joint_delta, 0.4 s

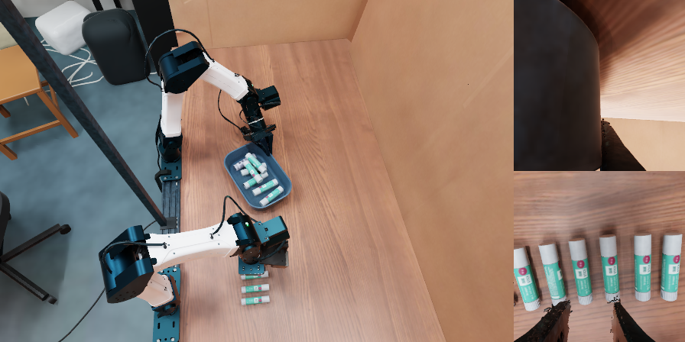R joints 18 85 57 -57 2 22, 255 -173 95, 9 0 -100, -9 -100 0, 26. L joints 14 105 55 -31 49 -111, 342 208 58, 28 -70 -66, 87 47 -13, 4. Camera 242 -423 1034, 5 50 -87, 99 -10 -1

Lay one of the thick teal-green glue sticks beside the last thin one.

R699683754405465992499 L497502497498493501496
